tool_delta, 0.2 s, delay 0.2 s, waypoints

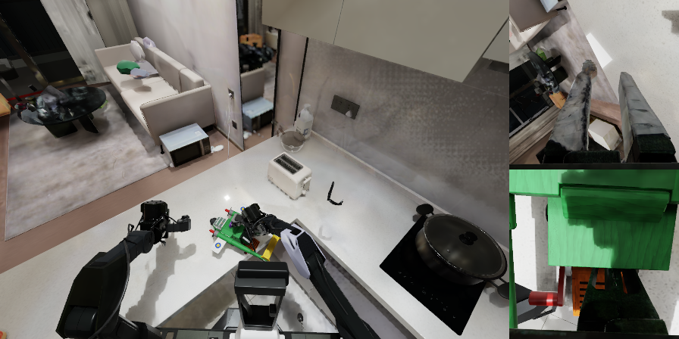R -53 921 471, -44 86 25, 47 -1 88, 0. L -348 727 442, -19 69 70, -4 71 -70, 23. Camera 966, 0 72 70, 100 0 0

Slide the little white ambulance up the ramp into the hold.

R501499503500499500500 L500500500500500500501
